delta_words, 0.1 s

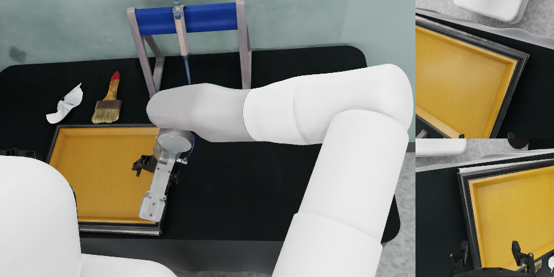R -231 762 366, -42 90 5, -89 -42 17, 69. L -560 754 412, 41 89 21, -87 45 -19, 68. Camera 875, -12 85 51, 99 14 0

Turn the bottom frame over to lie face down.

R down 3 near 1 tipaway 2 ccw 2 tipright 2 open 1 L right 2 down 5 near 11 cw 5 tipleft 1 open 1
